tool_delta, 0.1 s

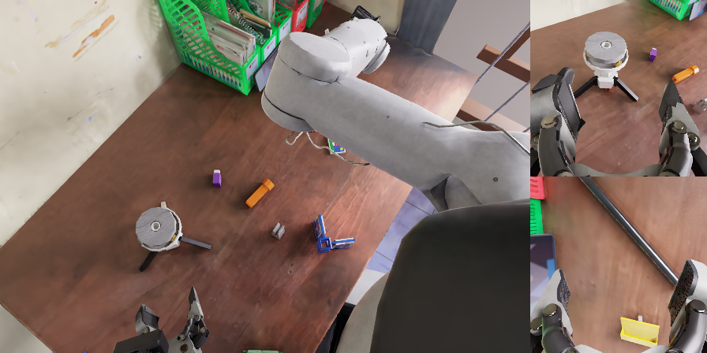R 199 795 647, 0 85 53, 83 30 -48, 98. L -166 655 20, -28 25 93, 95 -10 31, 73. Camera 903, 0 93 36, 100 0 0

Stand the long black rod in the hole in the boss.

R509491514507491463501 L500500500500500500501
